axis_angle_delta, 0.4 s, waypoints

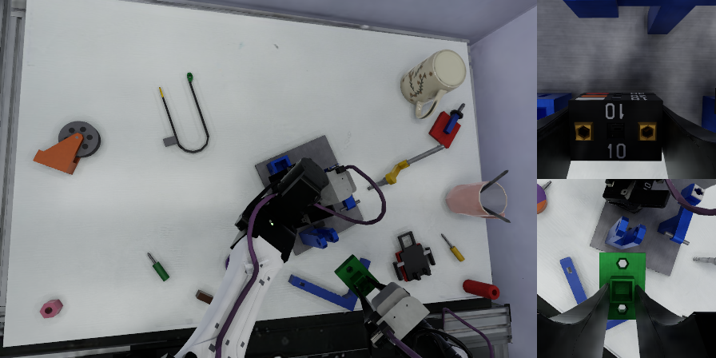R 177 -83 210, 64 37 -68, 67 -70 25, 22. L 347 -26 43, 29 -66 -70, -91 -41 0, 68. Camera 297 199 700, 12 -23 -97, -2 -97 23

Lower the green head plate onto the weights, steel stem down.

right position: 0.0 0.0 0.0; rotation: 0.32 0.77 -0.55 0.1; gripper: 0.0
left position: 0.0 -0.1 0.1; rotation: -0.97 -0.07 -0.23 0.4; gripper: 8.2
